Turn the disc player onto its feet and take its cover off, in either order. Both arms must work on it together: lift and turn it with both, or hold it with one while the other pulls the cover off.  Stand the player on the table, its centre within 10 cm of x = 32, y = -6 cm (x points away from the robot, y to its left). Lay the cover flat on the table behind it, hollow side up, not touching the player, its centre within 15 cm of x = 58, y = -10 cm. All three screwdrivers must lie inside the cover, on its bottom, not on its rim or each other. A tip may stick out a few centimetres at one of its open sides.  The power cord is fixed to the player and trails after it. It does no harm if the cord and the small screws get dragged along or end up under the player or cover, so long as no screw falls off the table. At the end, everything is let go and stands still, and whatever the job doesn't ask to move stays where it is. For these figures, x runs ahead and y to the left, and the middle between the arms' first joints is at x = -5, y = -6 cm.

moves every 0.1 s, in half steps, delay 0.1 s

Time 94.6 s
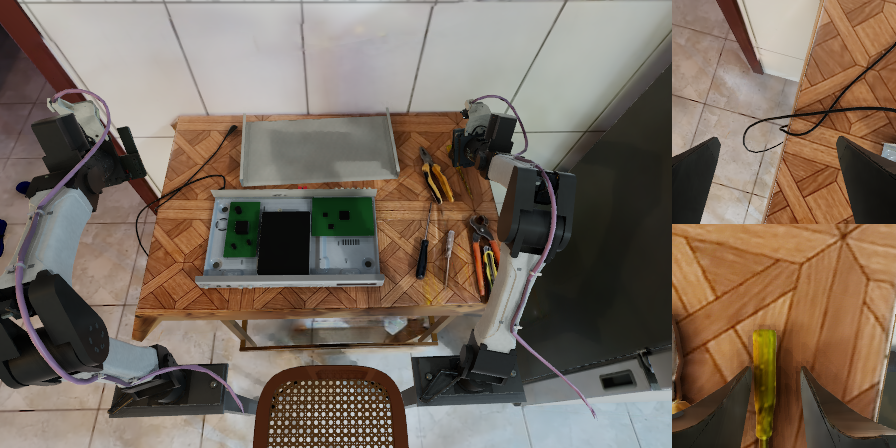C562 R590705421482557580597499523036 L386663373477559577595499530087

R490528483492500503500
R488528483492500503500
R491524487494502503472
R495520488494502503472
R497518488494502501484
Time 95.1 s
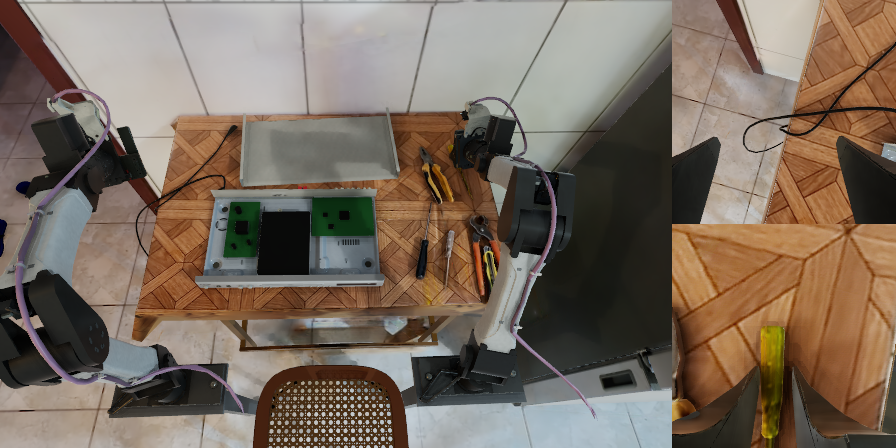C562 R589706420482557580597500523017 L386663373477559577595499530087

R497518490494502501492
R497518490494502501492
R497518490494502501492
R497482490494502501490
R497446490494502501490
R497426494
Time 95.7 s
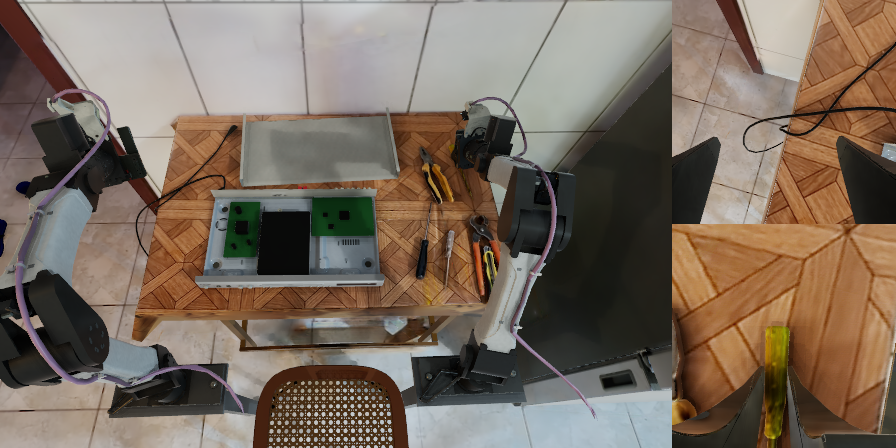C562 R589706419481560578597501523017 L386663373477559577595499530087

R500410504
R502394516510500497490
R504378520516500496490
R505380528520500496490
R505384532524500494490
